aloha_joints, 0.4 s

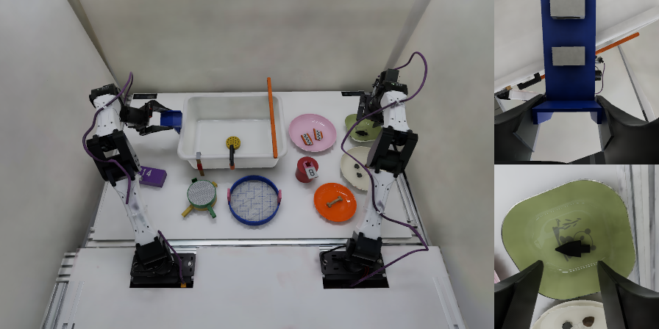R joints -16 148 141 -59 -1 -2, 541 -459 67, 40 -10 -91, -24 -97 0, 60. L joints 20 138 130 -83 52 -59, 472 312 174, 26 -75 -61, 92 -1 40, 56. Camera -201 36 959, 52 0 -85, -1 -100 0
[0.347, 2.405, 2.263, -1.443, 0.901, -1.027, 0.64, -0.283, 2.575, 2.456, -1.034, -0.021, -0.034, 0.69]

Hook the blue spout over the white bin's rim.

[0.347, 2.405, 2.254, -1.438, 0.901, -1.027, 0.17, -0.283, 2.575, 2.456, -1.034, -0.021, -0.034, 0.69]
